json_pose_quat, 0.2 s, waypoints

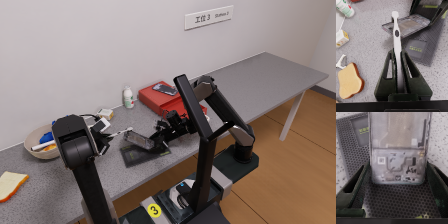R 279 -13 29, 49 70 -52, 83 -56 1, 74. L 282 174 173, 35 -81 -46, -92 -21 -33, 10. Camera -393 373 800, 65 -47 -60, -59 -81 0
{"right": {"position": [0.279, -0.013, 0.029], "rotation": [0.225, -0.769, -0.410, -0.436], "gripper": 0.074}, "left": {"position": [0.282, 0.174, 0.173], "rotation": [0.196, 0.612, -0.599, 0.479], "gripper": 0.010}}

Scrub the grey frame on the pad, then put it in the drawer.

{"right": {"position": [0.280, -0.012, 0.035], "rotation": [0.229, -0.763, -0.407, -0.447], "gripper": 0.033}, "left": {"rotation": [0.196, 0.611, -0.599, 0.479], "gripper": 0.000}}
